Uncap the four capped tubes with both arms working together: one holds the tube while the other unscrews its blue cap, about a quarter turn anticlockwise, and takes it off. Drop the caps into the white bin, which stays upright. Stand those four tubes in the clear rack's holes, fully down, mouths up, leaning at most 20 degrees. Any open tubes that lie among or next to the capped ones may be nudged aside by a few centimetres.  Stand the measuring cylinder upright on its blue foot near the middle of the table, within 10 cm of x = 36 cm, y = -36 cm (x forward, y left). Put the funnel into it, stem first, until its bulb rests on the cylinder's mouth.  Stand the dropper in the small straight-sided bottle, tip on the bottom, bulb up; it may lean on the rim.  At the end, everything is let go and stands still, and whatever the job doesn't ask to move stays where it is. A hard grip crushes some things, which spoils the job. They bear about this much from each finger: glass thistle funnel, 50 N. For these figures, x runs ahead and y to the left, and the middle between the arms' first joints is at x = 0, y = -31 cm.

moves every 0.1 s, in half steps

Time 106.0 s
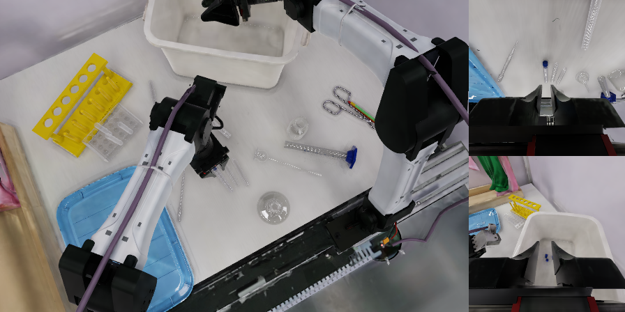C577 R482636357402518502503503600027 L488676282505600499579497561023

L515534485485494503500
L516534488486496504500
L516530488487496502500
L514526487489496503500
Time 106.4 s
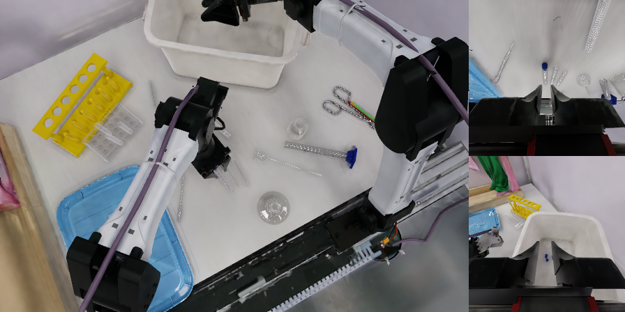C577 R482636357402518502503503600027 L490679282505600495578499562023

L511520488491496504500
L509516489491498504500
L509518489493498505500
L509518489493498505500
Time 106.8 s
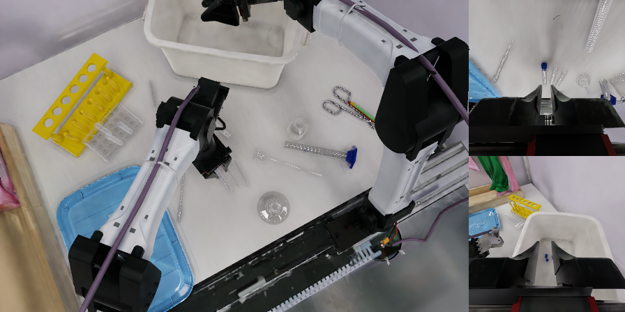C577 R482636357402518502503503600027 L490680281505600495578499563023

L507516488493498505500
L503512490494500503500
L497504496
L495498502
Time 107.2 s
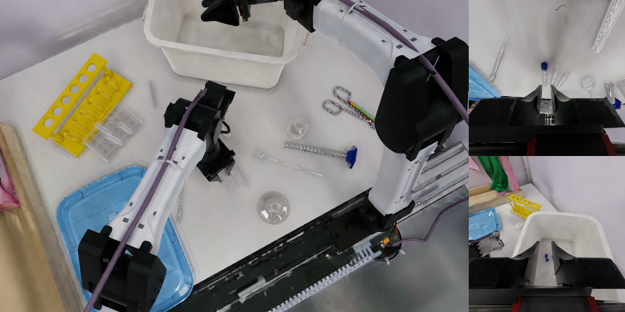C577 R482636357402518502503503600027 L491682280504600491578502563023

L496496503
L496498503
L497498501
hold
L497512496
L497522494
L496532491500502500500
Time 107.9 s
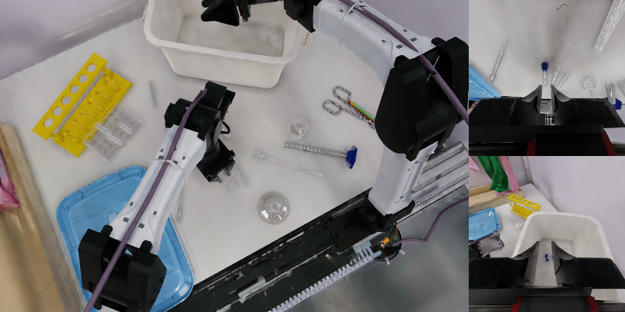C577 R482636357402518502503503600027 L491683279504599490578503563023

L498530492
L501524498
L501520503505502498500
L501520503505502498500
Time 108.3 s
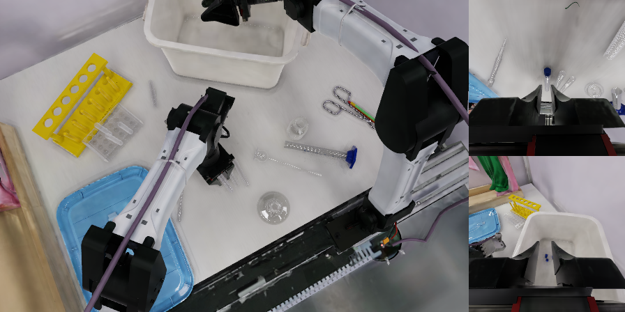C577 R482636357402518502503503600027 L491687278503599489578504563023

L501520503505502498500
L501520503
L499520502
L499516502
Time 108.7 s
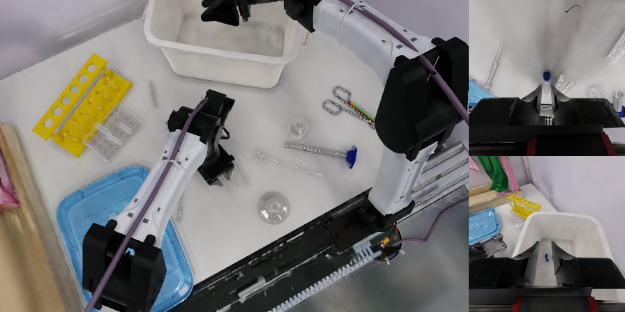C577 R482636357402518502503503600027 L491689278504599490578503563023

L499512502
L500508500
L498508499
L498508499
L498508499
L499508497
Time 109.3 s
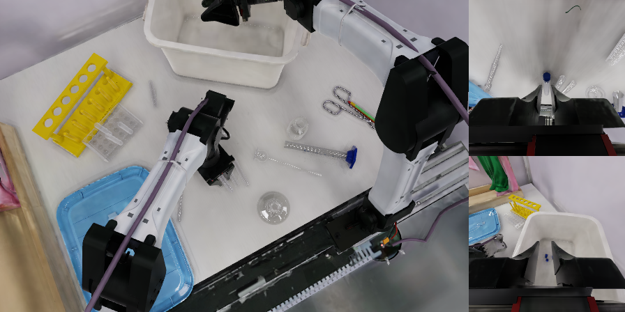C577 R482636357402518502503503600027 L491689278504599491578503563023

L499508497
L498508499
L498508499
L499508497
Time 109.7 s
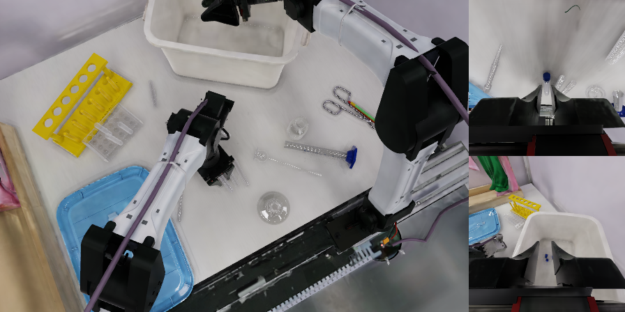C577 R482636357402518502503503600027 L491689278504600492578502562023

L499508497
L499508497
L498506499497500501477
L498506499497500501477
L495506497498500504486
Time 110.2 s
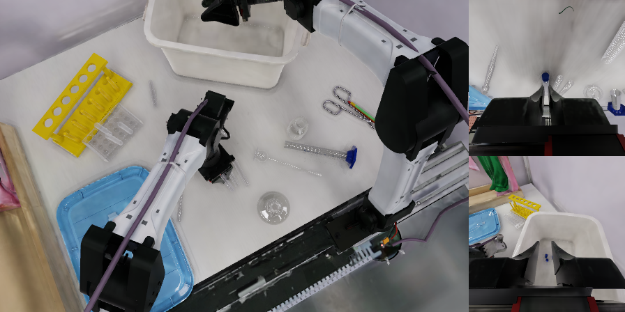C577 R482636357402518502503503600027 L492689279506600493578500562011

L494506494496500503491
L494506494496500503491
L494506494496500503491
L496476495503504504491
L496446495511508506491
L492424498521512507491
L487402499532518508491
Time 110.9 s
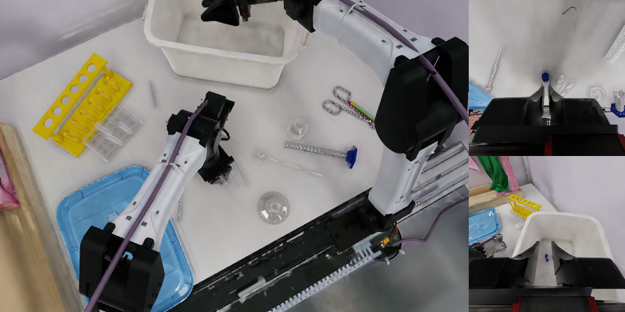C577 R482636357402518502503503600027 L490689278502600493580502560010

L487392507546522507491
L491392520558524502491
R496484486 L493406530564526501491
R493468471499504502500 L494422540566526500491
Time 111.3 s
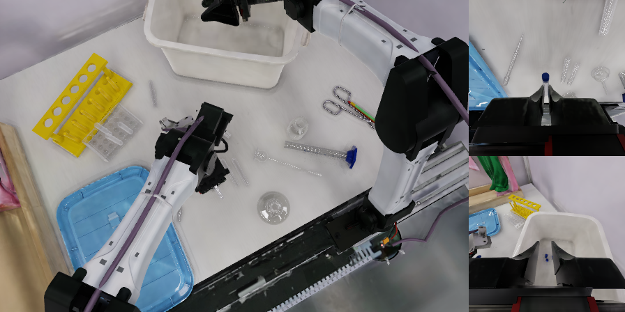C577 R482636357402518503503503600027 L486679274498600510586497551010

R490454449501504503500 L494434547568528501491
R488442431502506505500 L497438551568528501491
R477444417504506509500 L500434555569528499491
R474456410504506509500 L504428559570526497491
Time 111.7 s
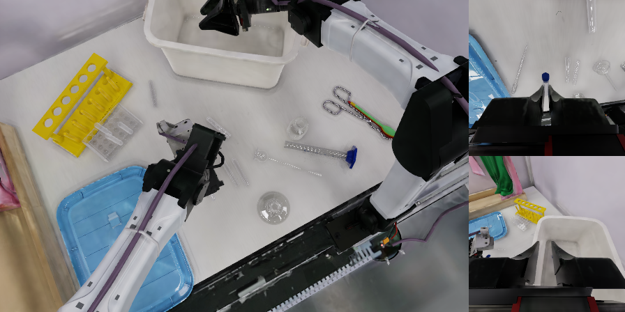C577 R482631348402517505505503600027 L483678274497596527592492539010

R477476430502506508500 L508428557562520495491
R478484436501508507500 L508426557561520497491
R481488435502510508500 L508426557562522495491
R484492441501510507500 L509430550557520497491
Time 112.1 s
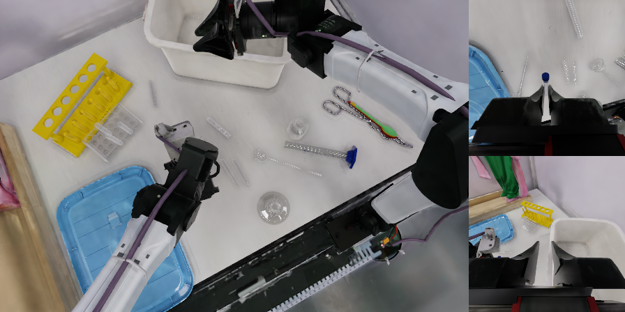C577 R480630334401516507507504600027 L481677275499589546596487526010

R485486432504508509500 L509426550557520495491
R487482433505510512500 L509420555562520495491
R491490442504508509500 L509424550557518495491
R496496436503508511500 L507420550559518496491
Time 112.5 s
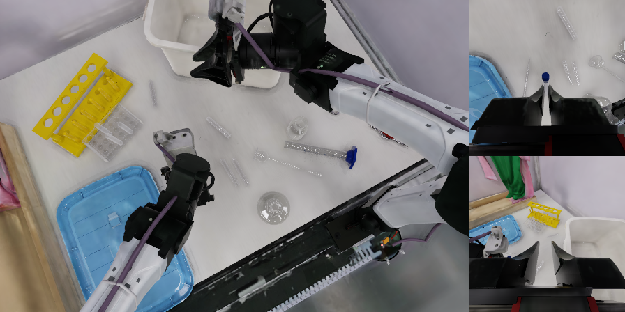C577 R479629322401513508509503600027 L479676276503581558598486515010

R498498437503510511500 L508414557563520494491
R501504444502510508500 L506416551558518493491
R503502437503510511500 L506412551560520494491
R504500438505510512500 L507408554563520494491
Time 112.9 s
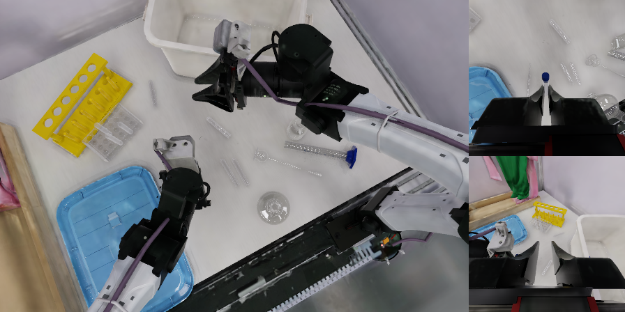C577 R481632310401511511511503599027 L478675277507572570599487504010

R507506447503510511500 L506410551559518492491
R506508444503510511500 L504408550561520493491
R509506443503510511500 L506404551564522492491
R507510449503510511500 L508404548560522490491
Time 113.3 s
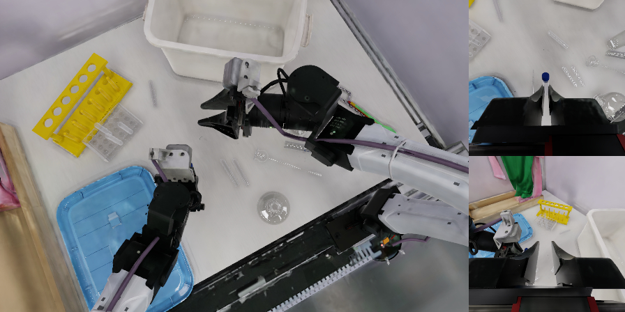C577 R483635301401509513513502599027 L476674278510562578599489496010

R510510444503510511500 L508400548562522491491
R512508445502512513500 L510394549567524491491
R511510451501512510500 L510396544562522491491
R505512450500512512500 L509396542564524492491
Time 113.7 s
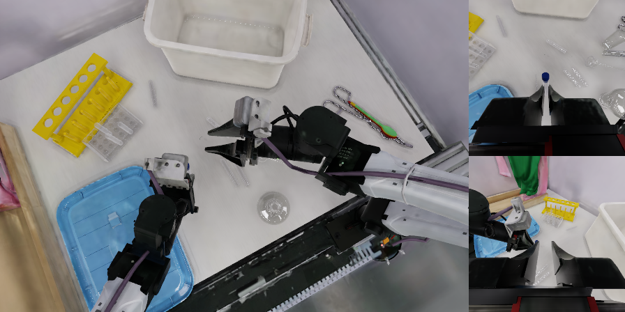C577 R486639288401507514514501599027 L474673279517549585599491485010

R498510458502512513500 L511390543564524492491
R496518457501512510500 L510390540564524492491
R497508476500512509500 L512398536555520491491
R483496498501512510500 L514402533550518491491
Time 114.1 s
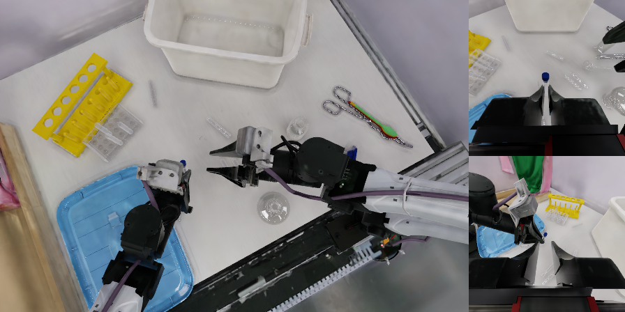C577 R487644280401506516516501599027 L473669281524535590597494477010

R473492512501510510500 L513410530547518494491
R465498513500508509500 L511420526542516494491
R464506507499504506500 L510428524538516493491
R465496506501504507500 L511430522535514494491
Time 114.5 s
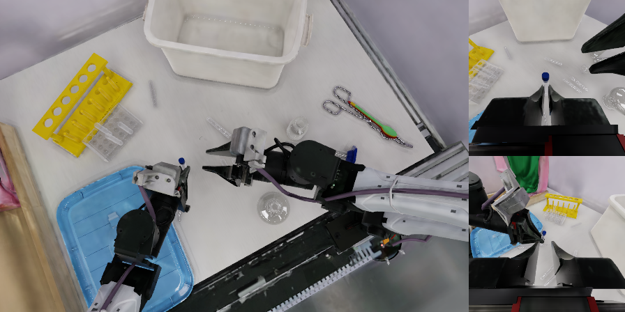C577 R484647282402506519519501598027 L473667282528527592596496472010

R467486507501502510500 L512430520535514494491
R465484506501502510500 L510432519534512496491
R465482506501502510500 L508434518532512495491
R465478506501502510500 L508434518532510495491
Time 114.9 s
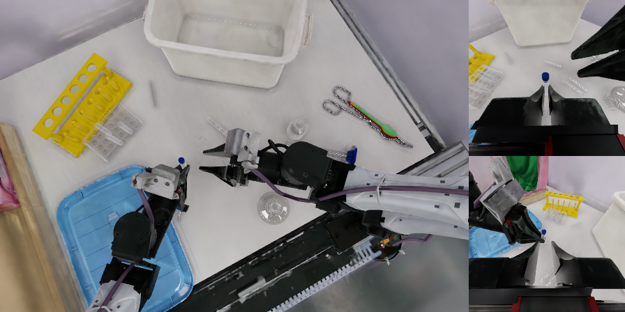C577 R482650282402507519520501598027 L473666283531523592595498469010

R468472505502502513500 L509436516528510495491
R472466505502502513500 L510438515526508494491
R475468504502502513500 L510440515523508495491
R476468503501502510500 L508440514523506495491
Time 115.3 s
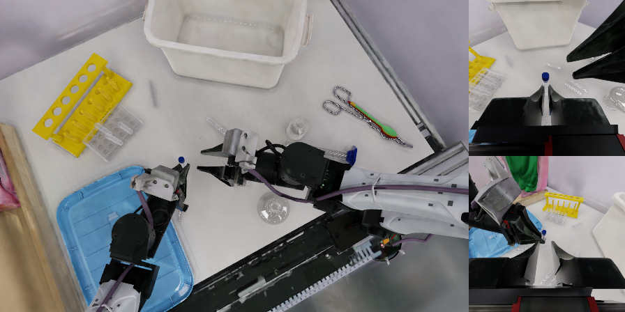C577 R482649282402506520520501598027 L473664283532519593594498467010

R476470503501500510500 L507446513521506495491
R477472504501500510500 L505452512518504496491
R482476504500500509500 L504460509514502496491
R490486501 L502470508511502497491
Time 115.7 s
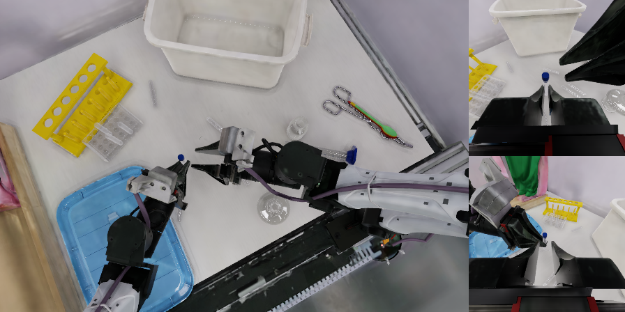C577 R479646282402503520520501598027 L474661284535513593594499465010

R496492500 L502478505507500499491
L502482505
L500488504
L500494504
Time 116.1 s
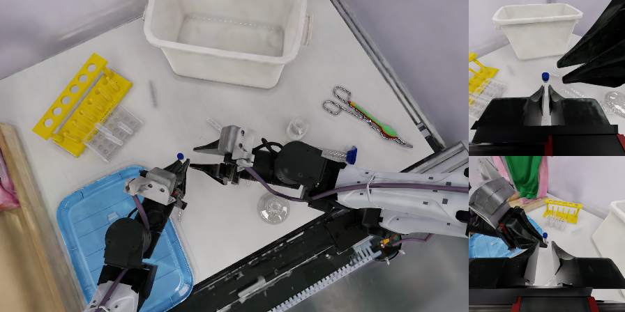C577 R479645282402501520520501598027 L474658284535510593594500465010

R500504500
R500504500 L499504502
L499506502
L500506500
L500506500
L500508500
L501508498
L498508499
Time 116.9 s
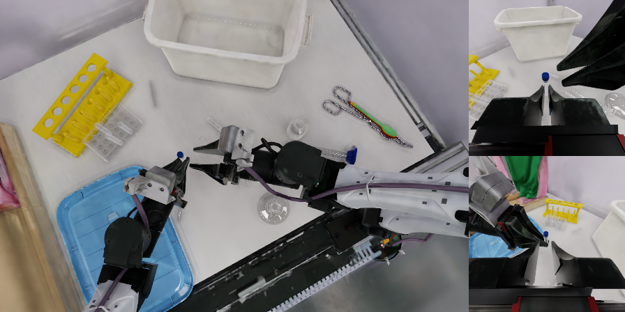C577 R478646282402501520520501598027 L474657285535510593594500465010

L499508497
L498506499
L501506498
hold
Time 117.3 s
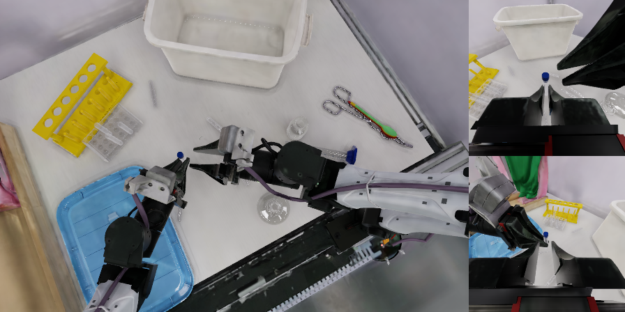C577 R478646282402501520520501598027 L474658285535510593594500465010

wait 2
R485502503
R474504506
R466504508
R477498505
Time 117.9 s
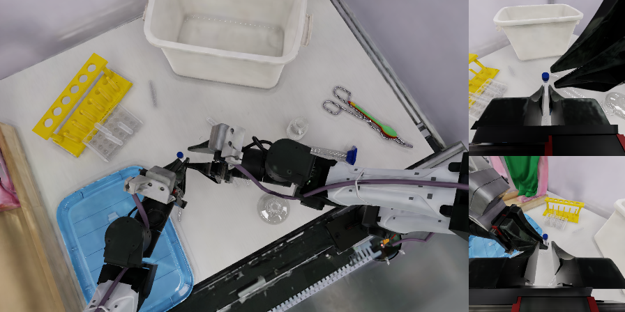C577 R475648283402504520520502598027 L474658285535510593594500465010

R482492504
R485488503
R479488505
R479492505
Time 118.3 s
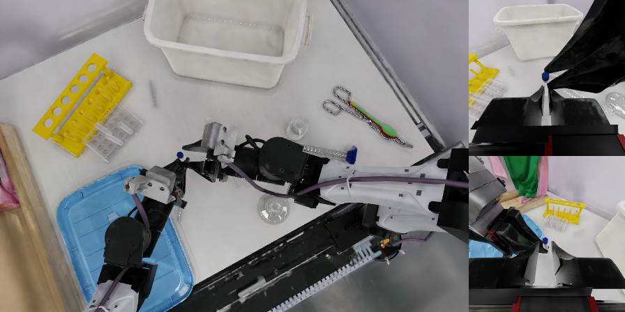C577 R472647284402504519520502598027 L474658285535510593594500465010

R479492505
R482492504
R487492502
R493492501
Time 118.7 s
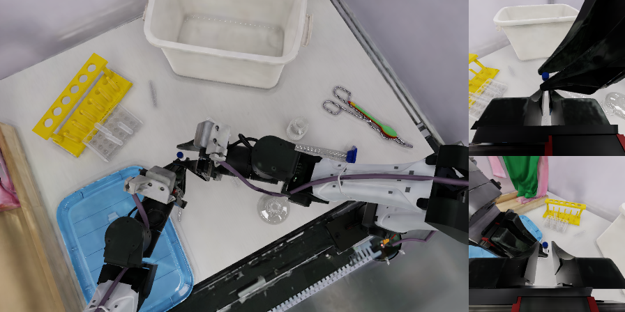C577 R470648284402504519520502598027 L474658285535510593594500465010

R497490501
R497490501
R497492501
R499494502
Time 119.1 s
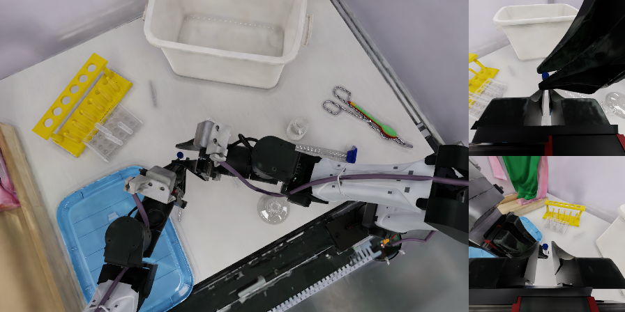C577 R469647284402502520520501598027 L474658285535511593594500465010

hold
hold
hold
hold
R500502500501500498472
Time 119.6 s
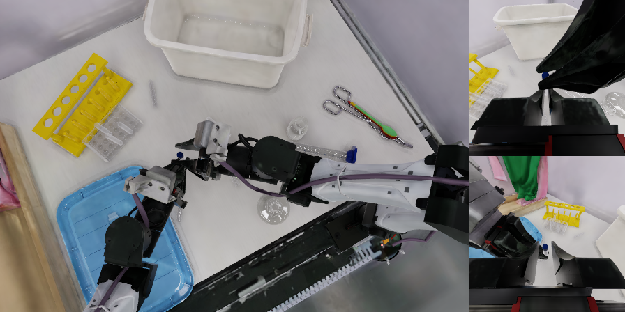C577 R469646284402502520520501598027 L474658285535511593594500465010

R500502500501500498472
R500502500501500498482
R501502503501502498489
R501502503501502498489
R501500503501502498489
R500500500501484498490 L500500500501516498491
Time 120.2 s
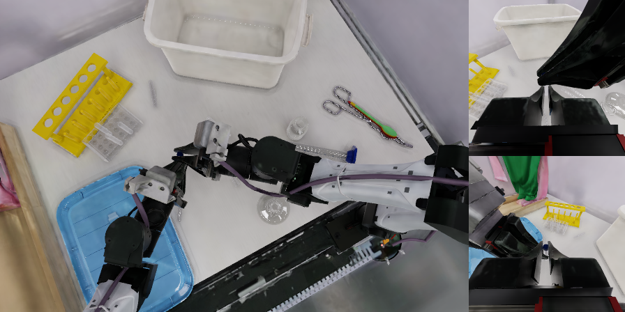C577 R469646284402502520520502598011 L474658285535511593594500465010

R500500500501468498490 L501500498498534499491
R500500496501452498490 L504500497498550499491
R502500492502442501490 L506500497498558499491
R505500491502438501490 L511502497497562501491
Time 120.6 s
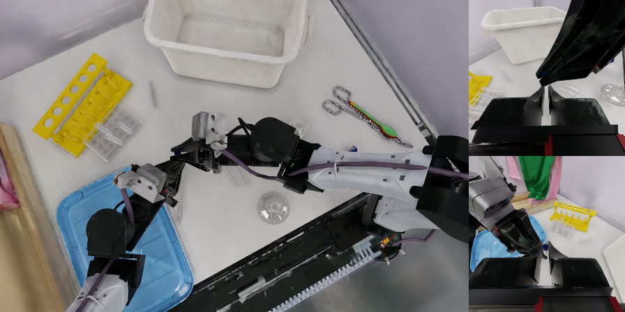C577 R468646284400502500500503600011 L473657285552509585586499448010

R509504489500436500490 L514504492497566501491
R509500487502434501490 L515504490496566503491
R511498483502434501490 L514504487496568503491
R513496480500432500490 L517508482495570502491
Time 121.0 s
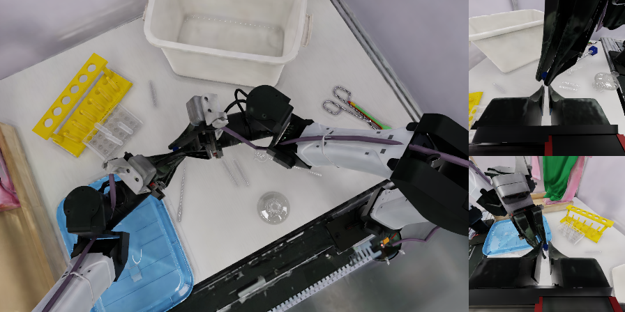C577 R467645286403500474474502597011 L472657287571508570570501428010

R515496476501432498490 L517514477493572501491
R516494475499430497490 L520518472491574500491
R520492472499430497490 L522520469489574499491
R523502471497446494490 L520512468490558497491
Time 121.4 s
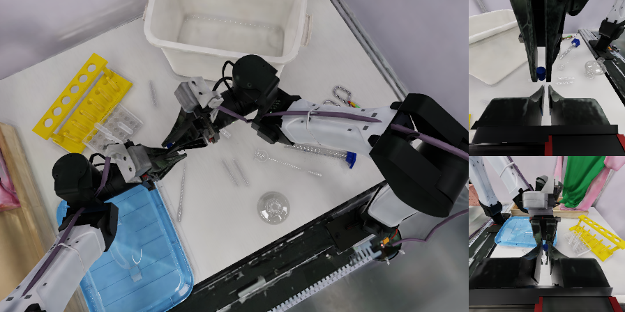C577 R466640285415498448448498585011 L473659287588510546546503411010

R526518478494464490490 L512506470489538494491
R529526481492480489490 L507506467488522493491
R522524489492488489490 L505502475489516494491
R516522495491492491490 L502500483491510495491
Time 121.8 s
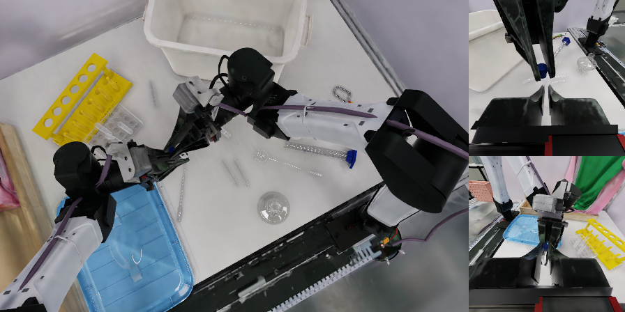C577 R467640283420499440440498580011 L474660285592510537537502407010

R515522497491494491490 L501498487491508495491
R512520500493496492490 L498496492491506495491
R510516499495498493490 L498496495493504496491
R506512497497498494490
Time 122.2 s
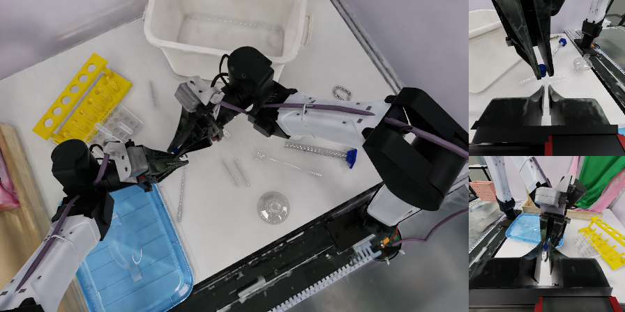C577 R468642283422499438438501578011 L474659284594509534534499406010

R504508497
R503506499
hold
hold
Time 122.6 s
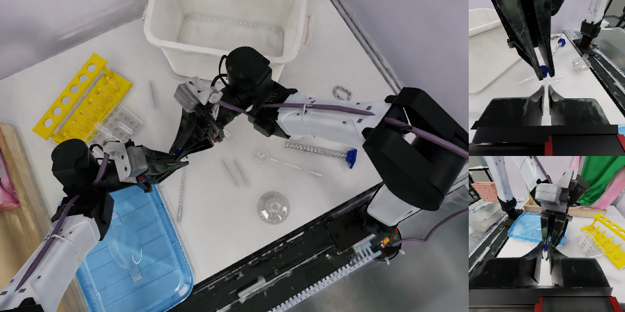C577 R469643282422500437438504578011 L474659283594509533533498406010

hold
hold
R500478500 L499510502
R500460500 L499518502
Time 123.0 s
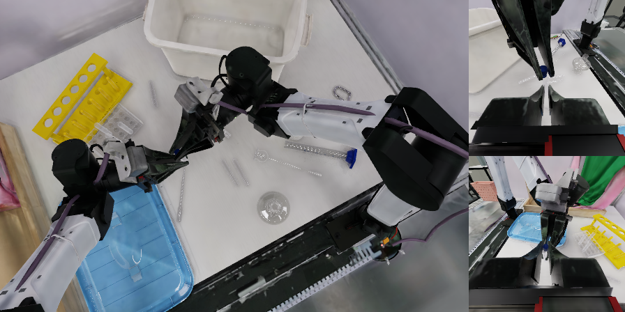C577 R469643283422501438438504578011 L474659283594509533533498406010

R505446521500508500490 L472508510502488501491
R505428544504514502490 L444490515502476501491
R507418558507516504490 L426476518504470502491
R508422573507520504490 L414470519504464502491
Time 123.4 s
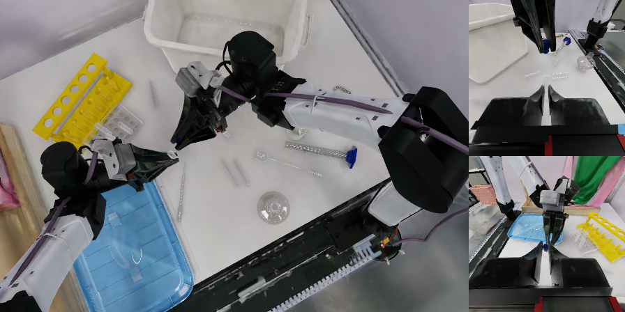C577 R470638289419502442442506581011 L467661286591509541541495409010

R509436578507522499490 L417460518505462503491
R513448585506526497490 L417452518507460504491
R509458562505520498490 L439458515507468504491
R508460564505520498490 L438466516504468505491
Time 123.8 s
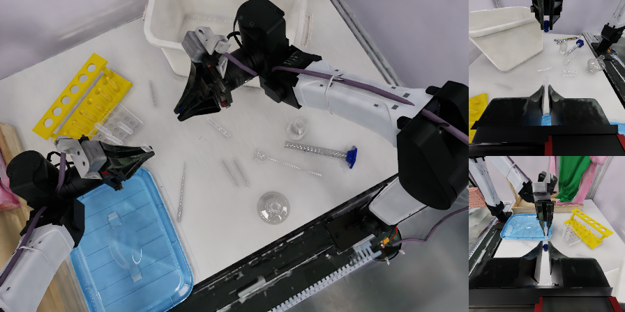C577 R472635301413505451451507587011 L455656288584509554555496416010

R509460567505520498490 L434474516504466505491
R511452584508524498490 L419476519503460504491
R508458568507520499490 L432478515504466505491
R507474570506522497490 L432482515507466504491
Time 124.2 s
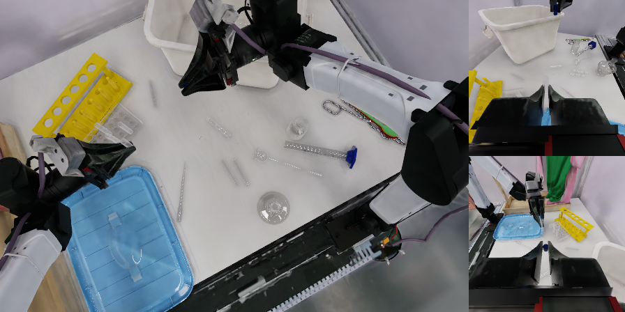C577 R475630312408507460461505592011 L445655291575510565566494425010

R506488572503522495490 L431486517507466504491
R508488589503526495490 L417490518507460504491
R506488576505520496490 L432492515506466506491
R506498576503522495490 L430504516504464505491
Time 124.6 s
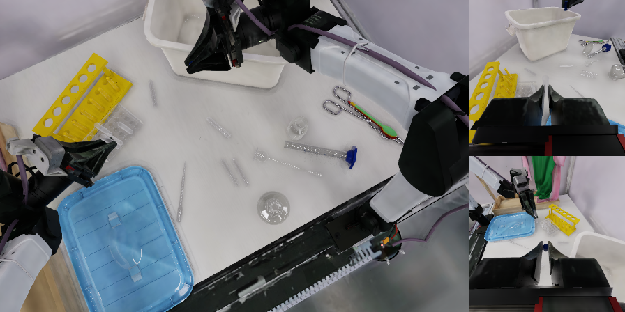C577 R477629323405509470471506595011 L435654293565509575576496435010

R504504575503522495490 L429514518503464504491
R505506590503526495490 L413522521503458504491
R506502576505520496490 L428522515502466501491
R507504579505522496490 L440528513502470501491
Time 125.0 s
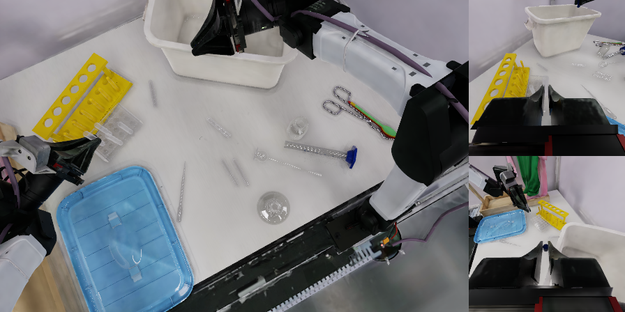C577 R478631332403512479480507598011 L426656295555510583584497445010

R505504578506522497490 L452528512504474502491
R505506587506524497490 L453532511503474504491
R504504575506520497490 L458528506503478504491
R503504568506518497490 L469524503503482504491
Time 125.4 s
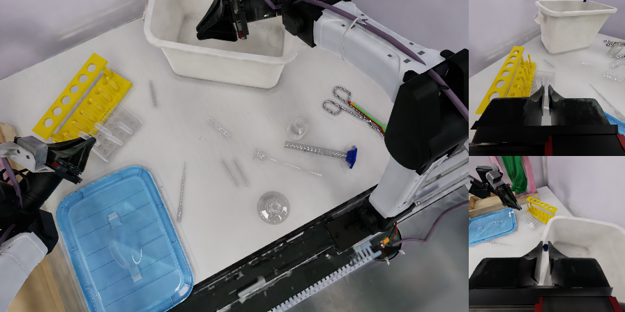C577 R480634344402515490491506599011 L420661297548511587588496453010

R503500557506516497490 L480516503505486503491
R501496553507514499490 L487516502504490502491
R501496548507514499490 L489516499504490502491
R501494544505512498490 L491512500503492504491
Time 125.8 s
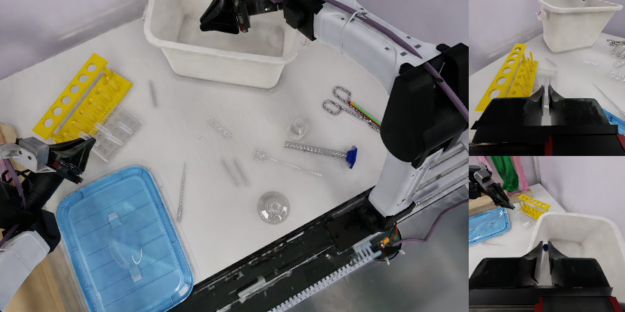C577 R482636350402518496497506600011 L419664297546510588589496454010

R499492538506510501490 L489508499503492504491
R497488535506508501490 L491508500503492504491
R498488533506508501490 L491510500503492504491
R497488535506508501490 L491510500503492504491
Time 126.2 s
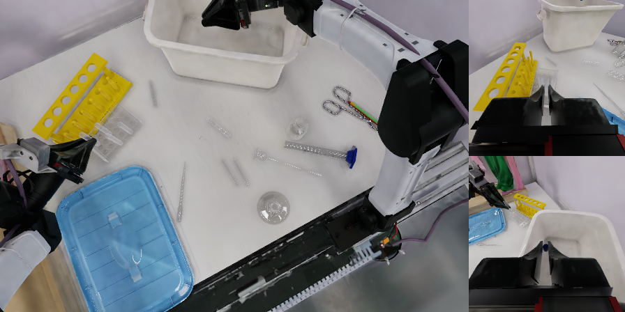C577 R482637353402519499500506600011 L419664297546510588589496454010

R498488533506508501490 L491510500503492504491
R497488526506506501490 L492508498504492505491
R497486519506504501490 L490506497504492505491
R496486516506504501490 L492504498504492505491
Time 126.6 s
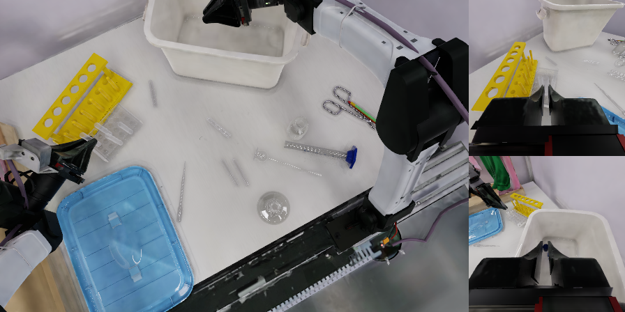C577 R482638355402519501502506600011 L419665297546510588589496454010

R495484513505502503490 L492504498503492504491
R495484513505502503490 L492504498503492504491
R495484513505502503490 L492504498503492504491
R496484511505502503490 L491502500503492504491
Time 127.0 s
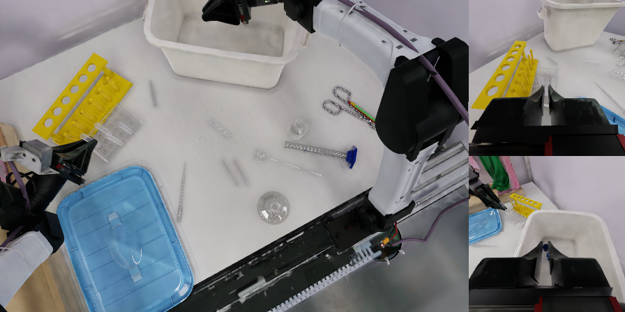C577 R482637356402519502502504600011 L419666297545510589589497455010

R496490507 L493498501504494502491
R497494505 L495496502
R498496504 L497498501
R498496504
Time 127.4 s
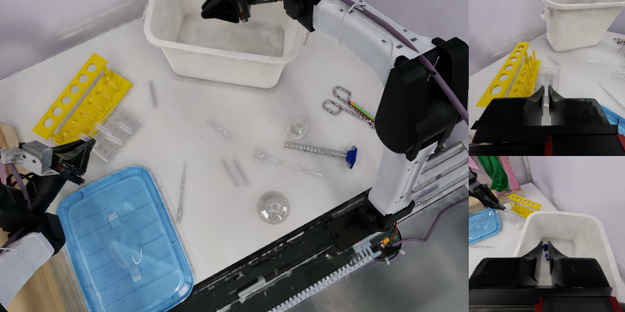C577 R482636357402519502503503600011 L418665297543509590590499457010

R497496501
hold
hold
hold
